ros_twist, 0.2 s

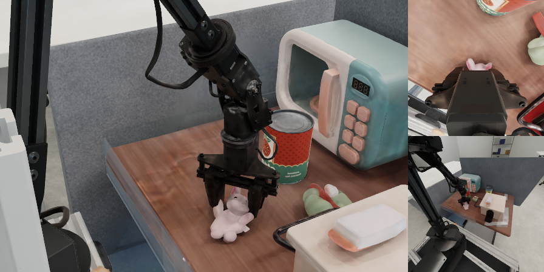R 243 120 19, 1 1 -100, 70 -71 0, 41. Camera 12 -352 423, 32 80 -51, 93 -37 0

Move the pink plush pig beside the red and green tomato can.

twist: {linear: {x: 0.000, y: -0.001, z: -0.002}, angular: {x: 0.00, y: -0.02, z: -0.02}}
gripper: {position: 0.000}
